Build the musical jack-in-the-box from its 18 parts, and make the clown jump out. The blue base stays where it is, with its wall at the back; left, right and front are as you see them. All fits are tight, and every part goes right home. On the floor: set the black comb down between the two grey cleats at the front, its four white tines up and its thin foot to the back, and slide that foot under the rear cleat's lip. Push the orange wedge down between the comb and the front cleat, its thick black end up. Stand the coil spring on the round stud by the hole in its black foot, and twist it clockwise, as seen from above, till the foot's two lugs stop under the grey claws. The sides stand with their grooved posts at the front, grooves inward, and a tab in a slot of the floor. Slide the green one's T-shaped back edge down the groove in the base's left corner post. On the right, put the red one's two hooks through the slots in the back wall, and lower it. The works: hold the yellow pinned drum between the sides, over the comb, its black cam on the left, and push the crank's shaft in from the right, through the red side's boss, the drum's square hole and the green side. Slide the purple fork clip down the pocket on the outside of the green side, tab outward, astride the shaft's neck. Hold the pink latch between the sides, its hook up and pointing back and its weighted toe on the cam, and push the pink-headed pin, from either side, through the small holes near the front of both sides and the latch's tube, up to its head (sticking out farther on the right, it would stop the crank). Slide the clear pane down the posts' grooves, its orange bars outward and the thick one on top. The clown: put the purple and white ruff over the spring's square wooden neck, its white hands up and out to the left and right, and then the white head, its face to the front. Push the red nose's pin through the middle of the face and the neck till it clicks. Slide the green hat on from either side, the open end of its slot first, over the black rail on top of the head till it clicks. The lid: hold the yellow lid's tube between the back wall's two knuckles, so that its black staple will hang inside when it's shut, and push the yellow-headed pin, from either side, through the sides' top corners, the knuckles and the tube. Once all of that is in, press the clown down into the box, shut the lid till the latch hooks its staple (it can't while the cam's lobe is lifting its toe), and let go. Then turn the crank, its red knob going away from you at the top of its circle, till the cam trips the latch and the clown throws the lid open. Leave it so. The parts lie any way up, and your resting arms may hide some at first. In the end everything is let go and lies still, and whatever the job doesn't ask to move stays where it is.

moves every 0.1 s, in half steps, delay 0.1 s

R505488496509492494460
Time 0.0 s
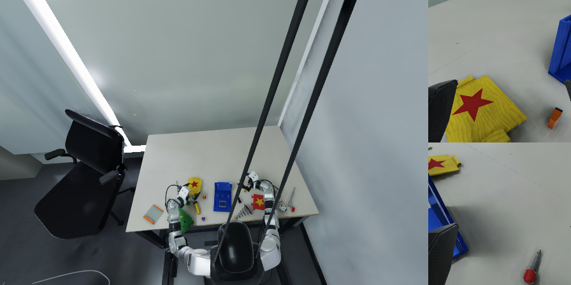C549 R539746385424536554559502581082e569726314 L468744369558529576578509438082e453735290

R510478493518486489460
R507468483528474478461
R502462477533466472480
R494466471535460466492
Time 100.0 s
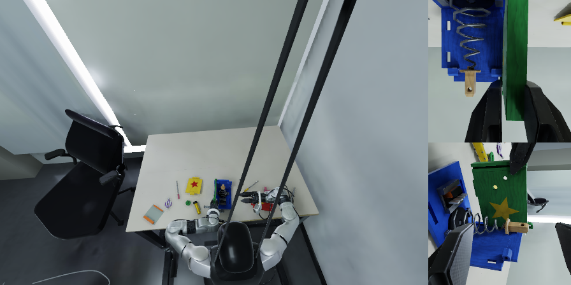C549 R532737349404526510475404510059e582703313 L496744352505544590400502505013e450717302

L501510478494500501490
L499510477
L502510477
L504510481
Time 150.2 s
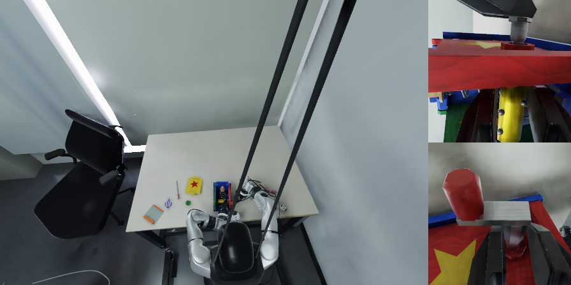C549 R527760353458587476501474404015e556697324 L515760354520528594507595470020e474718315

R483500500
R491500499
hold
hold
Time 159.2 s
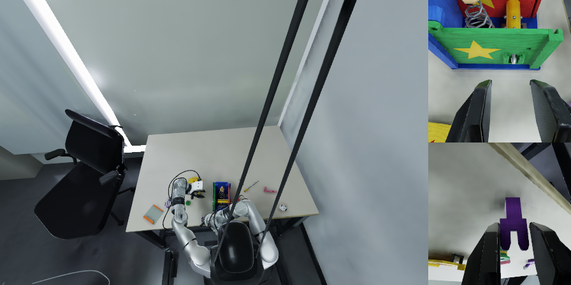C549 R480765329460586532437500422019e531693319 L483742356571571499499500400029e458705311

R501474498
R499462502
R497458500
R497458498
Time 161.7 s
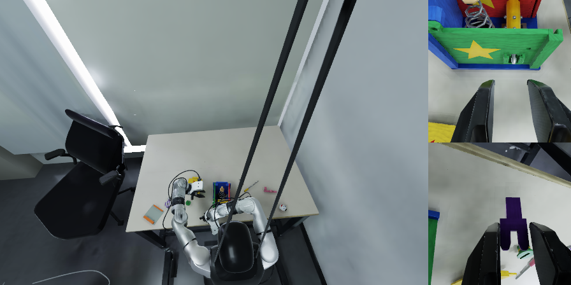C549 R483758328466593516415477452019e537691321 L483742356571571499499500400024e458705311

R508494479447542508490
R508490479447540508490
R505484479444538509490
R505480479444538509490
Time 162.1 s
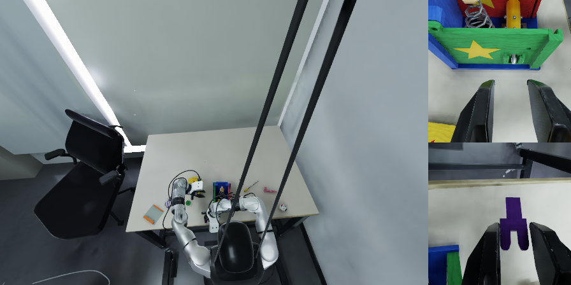C549 R485757326464593497408464486019e543694323 L483742356571571499499500400024e458705311

R504474481443536510490
R505472484443536513490
R505466486442534515490
R504462488443532518490
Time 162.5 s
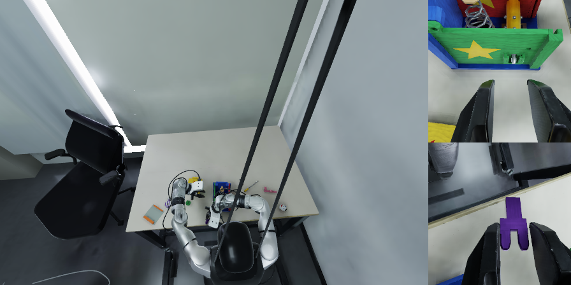C549 R487753324457587477410461521019e549697324 L483742356571571499499500400024e458705311

R505458494441530519490
R506454499443530520490
R508448506444530523490
R512444511446530527490
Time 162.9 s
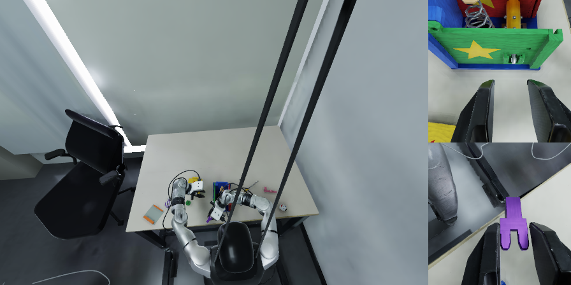C549 R490748325443572460422467552019e556702324 L483742356571571499499500400024e458705311

R515442516446530530490
R519440521448528534490
R522438528450530538490 L514490498500500490500
R529438536452530539490 L528480496500500480500
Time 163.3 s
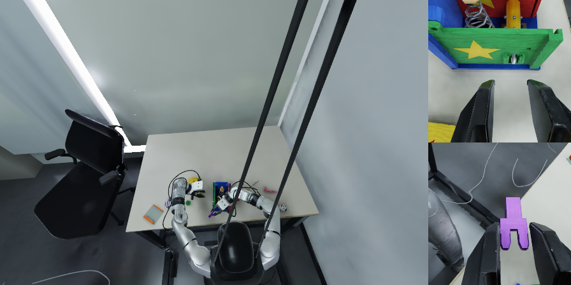C549 R494740329425548455439477576019e564706323 L483742356571571499499500400024e458705311

R533438539457532543490 L549466491498500462500
R539440545458534544490 L558460488495500452500
R545446547463536545490 L562456486493500445500e489508492
R547448551464536546490 L559454486492498443500
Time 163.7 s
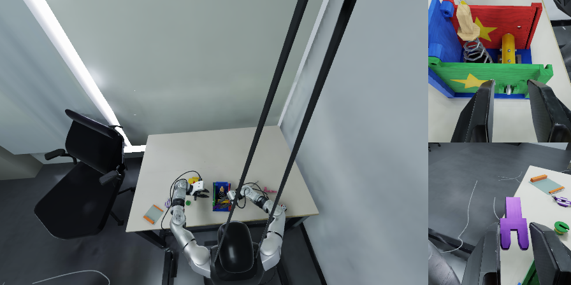C549 R502732337408518465462489592019e571712319 L491737354584554498499498400024e456707310

R550454551467538545490 L551456485491498444500
R554462552465540544490 L543458485491496444500
R545468543473536537490 L537452487492494443500
R535476533478528531490 L529456487492494443500
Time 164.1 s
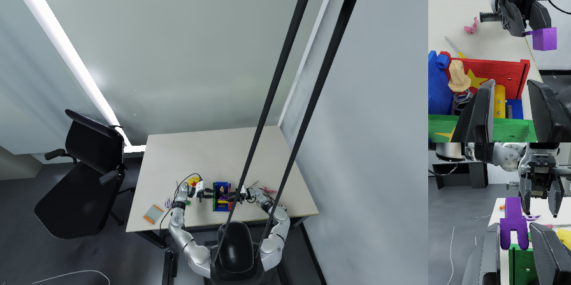C549 R512728346401491488487505599019e577716314 L500731351597525498500492400024e454710308

R514480518489516519490 L521462491495494452500
R504486508495506511490 L514470495497494460500
R499488502 L508478496498496476500
R498492499 L503486500499498487500
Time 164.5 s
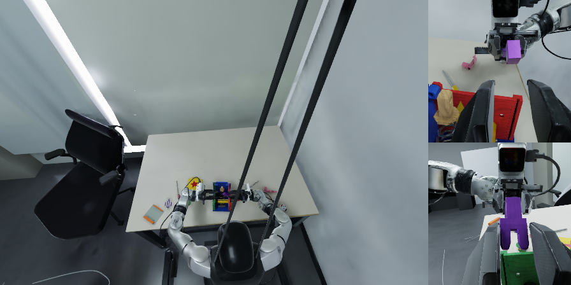C549 R515726350402481498496511599019e578718312 L503727350600500502502487401024e453714306

R498494499 L503490500
R498494499 L500494500
R498494499 L501494498
R498496499 L501494498
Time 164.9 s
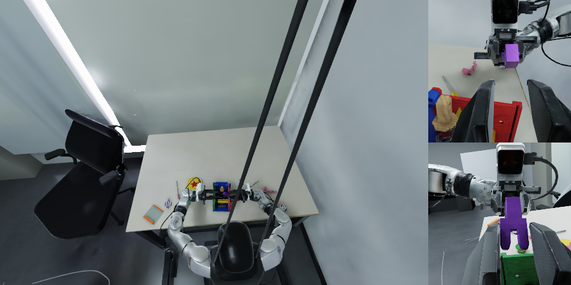C549 R515725350402480499496511599019e578718312 L503726350600497502502487401024e453715305

hold
hold
hold
hold
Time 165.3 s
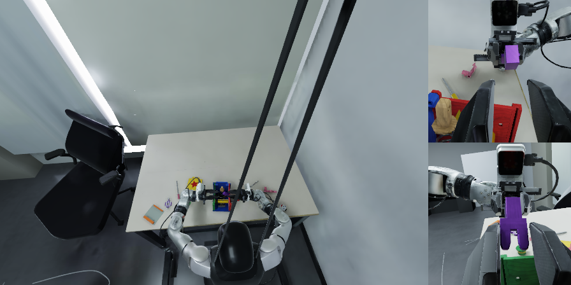C549 R515725350402480498496511599019e578718312 L504725350600496502502487401024e453715305

L514500501
L526498502
L531498498499498502500
L530500497
L521502495
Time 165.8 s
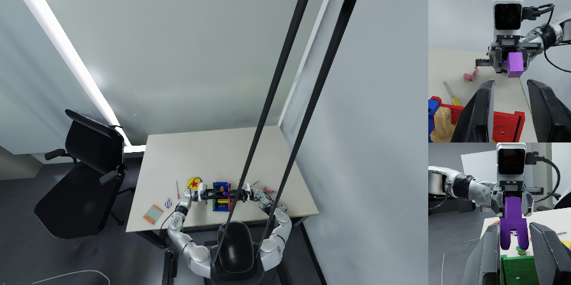C549 R515725350402480498496511599019e578718312 L507724350600495504504487401024e453715305

L518504499
L520504497
L522504496
L518502499
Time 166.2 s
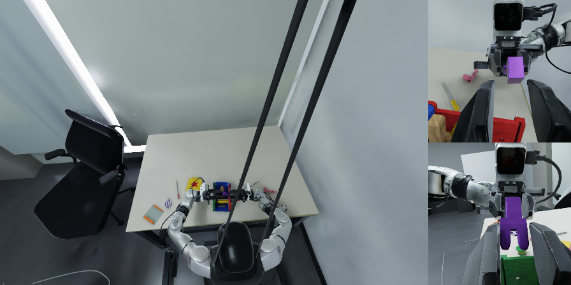C549 R515725350402480498496511599019e578718312 L510725350600495505504487401024e453714306

L517502497
L514502498
L512504497499502502476
L510504497499502502476
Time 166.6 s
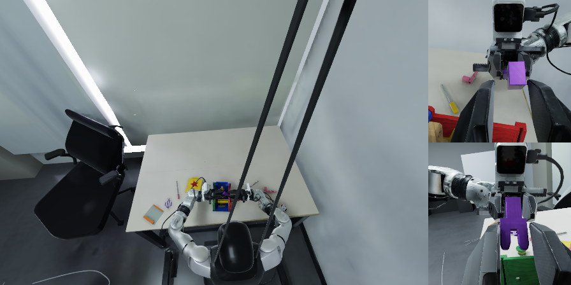C549 R515725350402479499496511599019e578718312 L512724350600495505504487401018e453715306

L507504497499502502490
L507504497499502502490
L507504497499502502490
L507504497
L505502496
L504502498
L504502498
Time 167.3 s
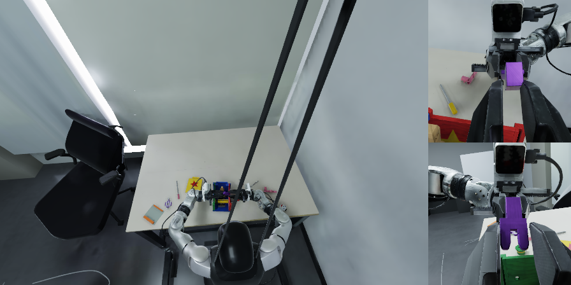C549 R515725350402480499497511599019e579718312 L512724350600495505504486401011e453715306

hold
hold
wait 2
R498500499500500500514
R500500500500500500511
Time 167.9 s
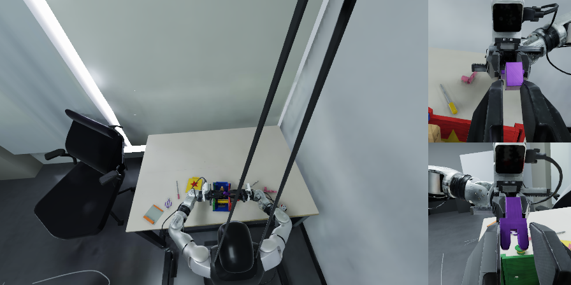C549 R515725350402480499497511599021e578718312 L512725350600496505504486401011e454714306

R509502501500500500506
R524506508 L491494506
R537508507 L492494504
R546512509 L493494503
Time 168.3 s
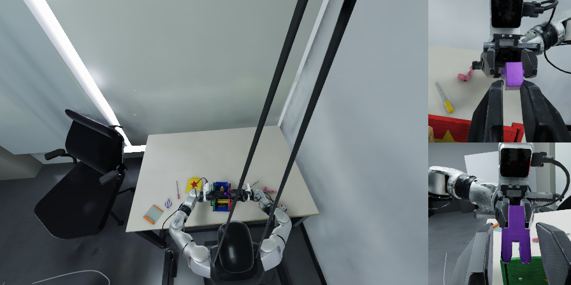C549 R516725349402479496494511599029e578718312 L513726350600497503503486401011e454714306

R545508513507506490500 L479488505506500509490
R539504518516506482500 L466484503508504520490
R542504523528506468500e511480498 L445494504511506540490
R544506525537504460500e510474500 L432512505510506554490
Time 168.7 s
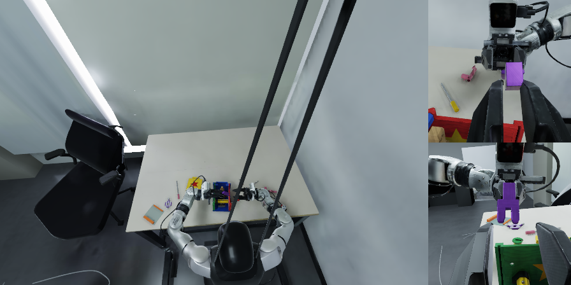C549 R522725351401485496496505600029e580716311 L509722350600503502502491400011e453711306

R548506525541504453500 L424528506510506561490
R550504524542504452500 L422538505510504564490
R549512518540502452500 L426554503510504564490
R547518514540502452500 L427564501507502565490
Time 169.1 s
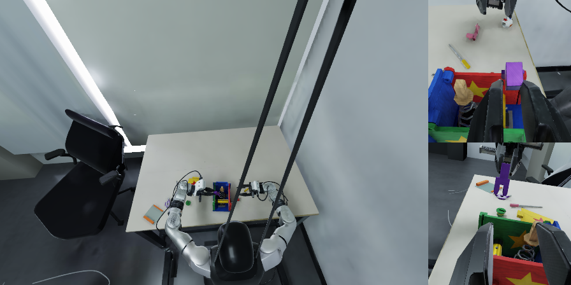C549 R528725354401512495493480598029e582711312 L497725351593536499499500400011e452704306

R545522513540500452500 L453588508505504561490
R543522512541500451500 L473606513506504556490
R545526513541500451500 L498600516503504540490
R546526511540498452500 L508584516501500526490
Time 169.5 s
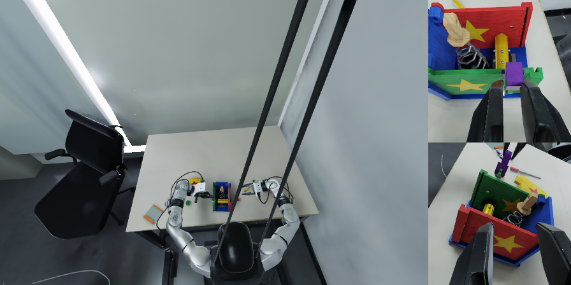C549 R535727356408540500482459589029e584705311 L491739352576565497494503400011e453702308

R543528512541496453500 L503548512501496513490
R547526514541496453500 L495522506501496508490
R549528514541494453500 L493508503
R550526516540494455500 L493508500
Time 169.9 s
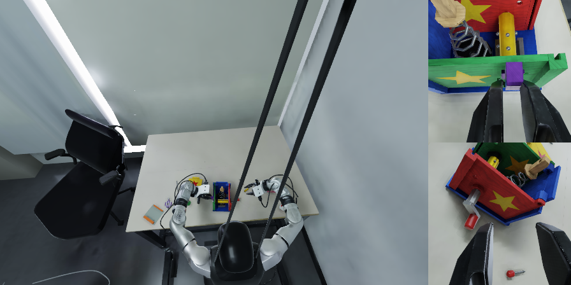C549 R541731357422562510465445576029e585700310 L493747353572570498494503400011e456705310

R553528516540492455500 L493506503
R557526517541492453500 L494506501
R561526517540490452500 L494504501
R564526517538488451500
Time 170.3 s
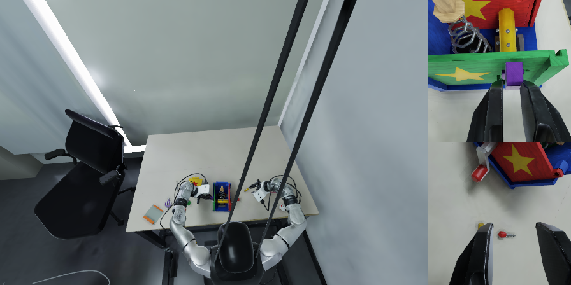C549 R549735360440577523444440557029e587697308 L492747353571571498495503400011e456705310

R569530518535488451500
R573528519534488450500
R577530519532486449500
R583530518529484447500
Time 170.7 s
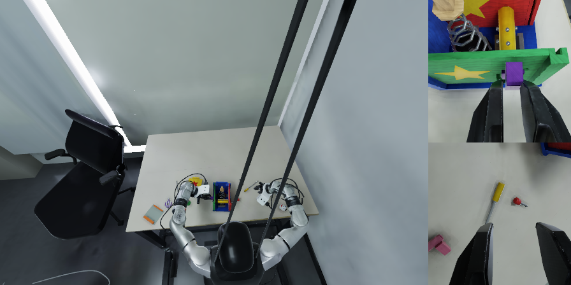C549 R559740362461585535423449538029e588695306 L492748353570571498495503400011e456705310

R591534517526484444500
R597540513521484444500
R602544512517482443500
R605544515515480442500
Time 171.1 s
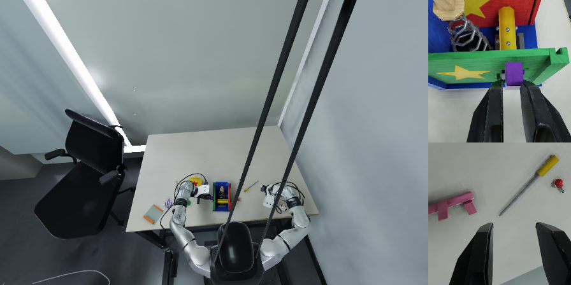C549 R572746365483588545406472520029e589695305 L492748353570571498495503400011e456705310

R593542508509482450500
R578538505505484459500
R552524500502492477500
R533512499501500488500
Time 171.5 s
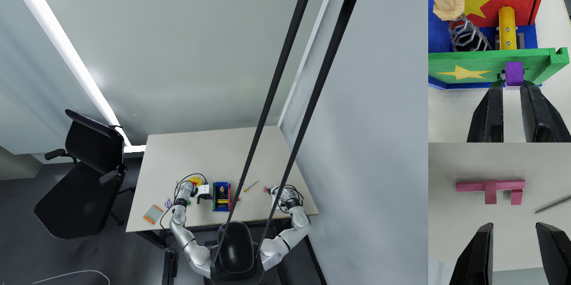C549 R584752367500587549400497506029e589696305 L492748353570571498495503400011e456705310

R524506495499504494500
R521506495
R519506494
R519506494
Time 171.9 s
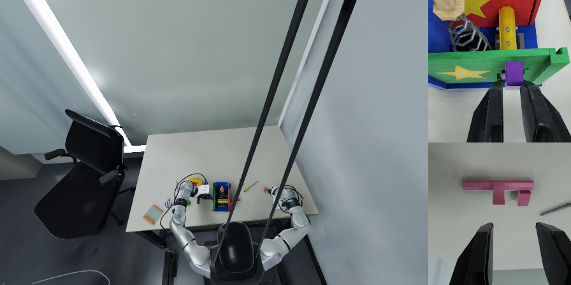C549 R586753367502587550400499505029e589697305 L492748353570571498495503400011e456705310

R515504496
R511502498
R506500499
hold
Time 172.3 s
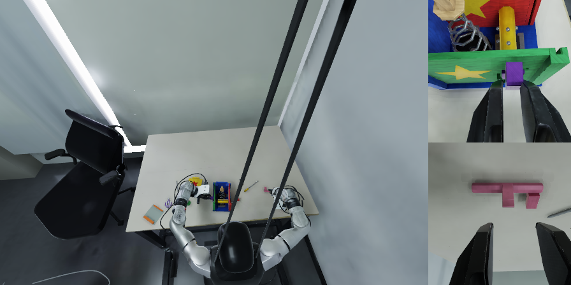C549 R588753367504587549400501507029e589697305 L492748353570571498495503400011e456705310

hold
R503516507 L503502500
R502534514499502502500 L504504501
R506544519 L507506500
R508544523 L510506500501502498490
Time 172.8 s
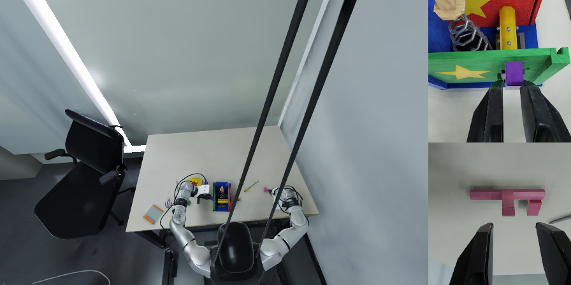C549 R588757368503587548400500507029e588699307 L492748354570571499495503400011e456705310

R506534519 L510508500
R509520514 L510510497
R507514510 L506508499
R505516511 L504506498
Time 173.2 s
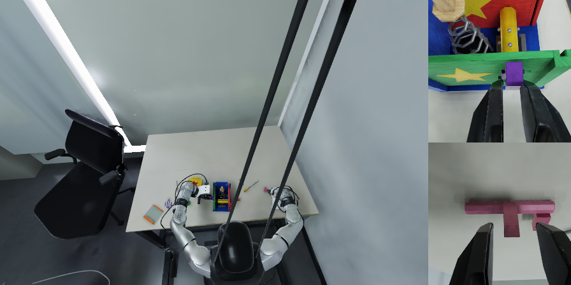C549 R588763371503587549400499508029e585703310 L493749354571571499495504400011e457706310

R505516511 L504504498
R506516509 L504504498
R505508506 L504504498
R503504502 L504504498
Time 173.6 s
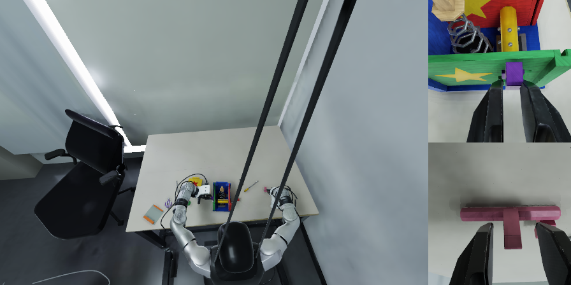C549 R588766372503587549400499508029e583705312 L493749354571571499495504400011e457706310

R503500500500500500471
R500500500500500500471
R500500500500500500486
R500500500500500500489
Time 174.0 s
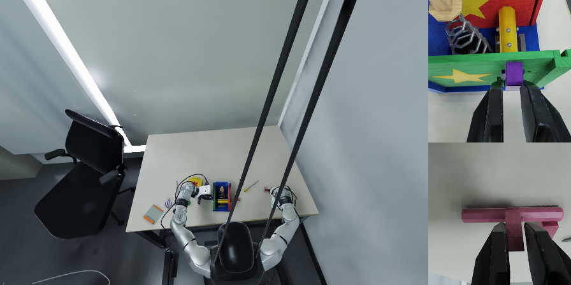C549 R589766373503587549400499508012e583705312 L493749353571571498494503400011e457706310

R500500500500500500490
R500500500500500500490
R500492500
R498484499
R497472500
R495468504
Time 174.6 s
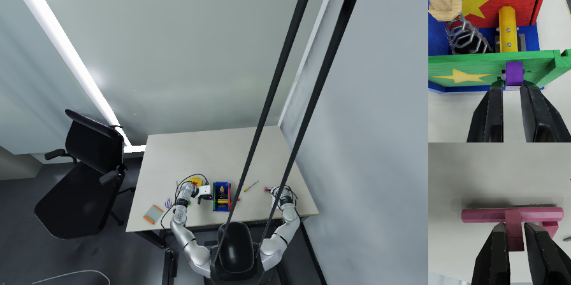C549 R589765372504587549400500508012e583704312 L493749353571571498494503400011e457706310

R493472503
R493478503
R493478503
R495478504
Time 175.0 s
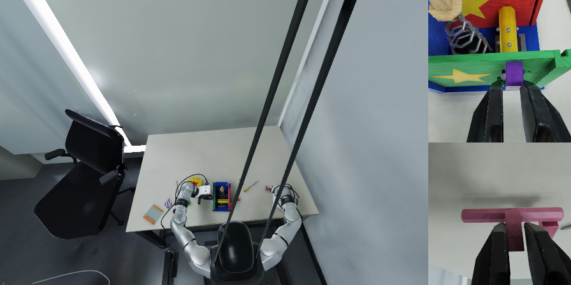C549 R589761372504587548400500508012e584702311 L493749354571571498494503400011e457706310

R495478504
R494478505
R494478505
R495484504
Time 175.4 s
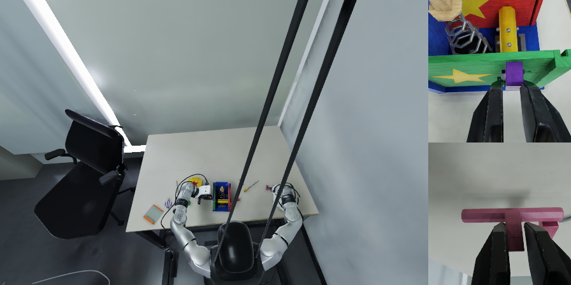C549 R589758372504588548400500508012e584700311 L493749354571571498494503400011e457706310

R495490504
R492494504
R494494505
R493494507
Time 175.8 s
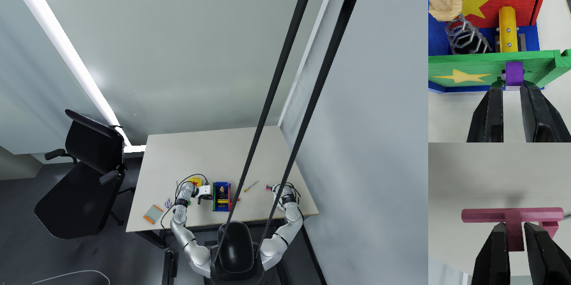C549 R590757372504588548400501508012e584700311 L493749354571571498494503400011e457706310

R494492505
R494494505
R495496504
hold
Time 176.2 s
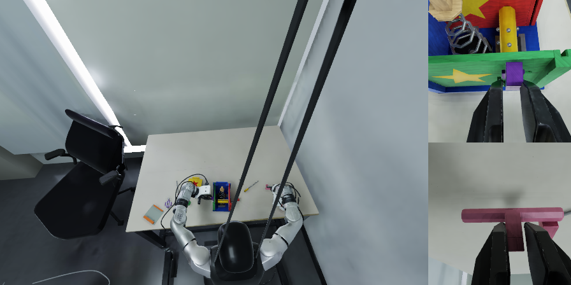C549 R589756372503587549400500508012e584699311 L493749354571571498494503400011e457706310

hold
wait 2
L502502501502500501506
L503504500
L503506500
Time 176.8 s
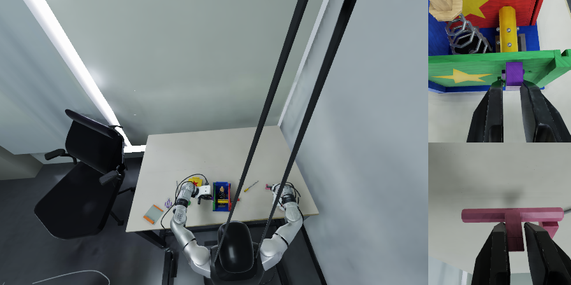C549 R589756373503587549400499508012e584699311 L493749354571571499495504400011e457706310

L500508500
L498508499
L500510497
L502512497
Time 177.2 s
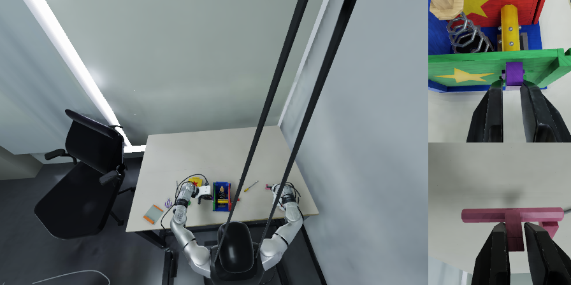C549 R589756373503587549400499508012e584699311 L493750354571571500495505400011e457706310

L501514498
L501514498
L500514497
L500514497
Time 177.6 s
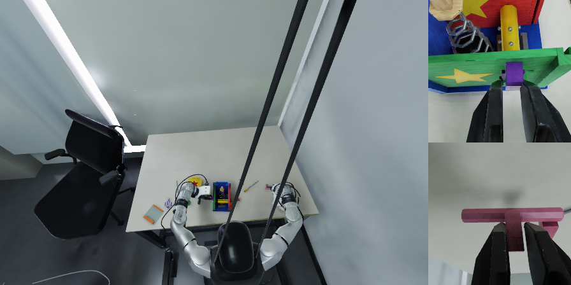C549 R589756373503587549400499508012e584699311 L493750354571570499494506400011e457707310

L502514497
L501512498
L500514497
L500514497
L502512497
L501512498
L501514498
L498512499
L500512497
L502514497
L502508497
L501502498
L500498500
L501494498
L501494498
